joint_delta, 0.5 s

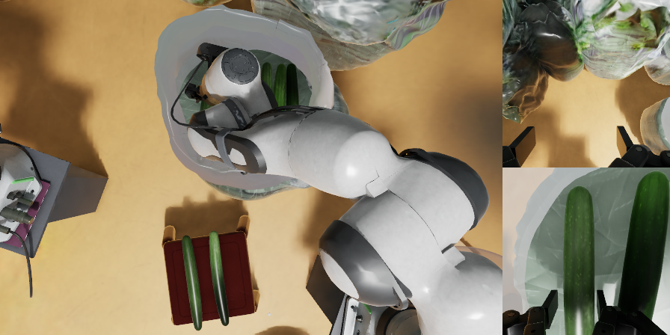R joints 50 55 9 -98 8 161 35, 349 112 409, -5 21 -98, 19 -96 -22, 47. L joints 6 -62 5 -162 2 127 7, 350 536 888, 46 2 -89, 2 -100 -2, 88. Camera 169 -14 1431, 5 -4 -100, 35 -94 6

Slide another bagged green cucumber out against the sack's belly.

R504500495500500501499453
